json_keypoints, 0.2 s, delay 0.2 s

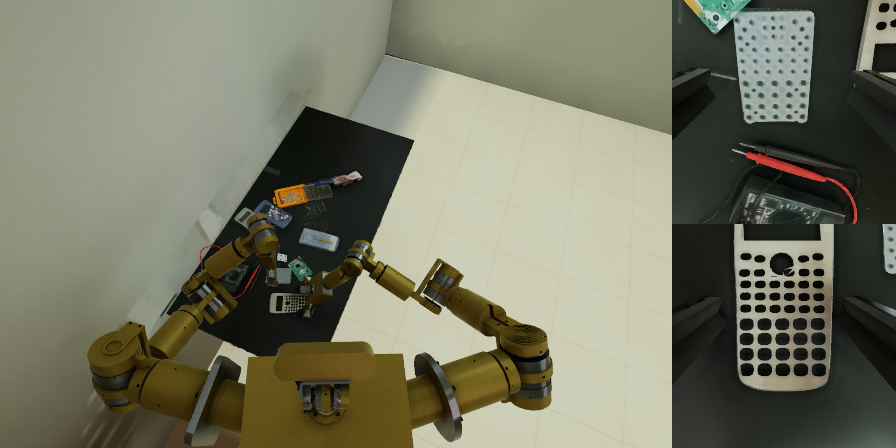R 330 108 9, 1 50 -86, 100 -2 0, 81. L 438 186 37, -1 -3 -100, -100 4 1, 90. Camera -113 -6 1324, 51 -2 -86, -3 -100 1
{"right": {"points": [329.0, 47.9, 112.8, 280.0, 109.2, 9.0, 380.7, 107.6, 9.4]}, "left": {"points": [438.7, 189.9, 157.1, 382.7, 188.8, 37.6, 492.4, 184.2, 36.7]}}

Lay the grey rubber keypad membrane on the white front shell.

{"right": {"points": [329.8, 47.9, 113.1, 280.4, 109.4, 9.3, 382.2, 107.6, 9.8]}, "left": {"points": [444.0, 181.2, 141.3, 388.6, 183.7, 21.3, 499.4, 178.1, 21.4]}}
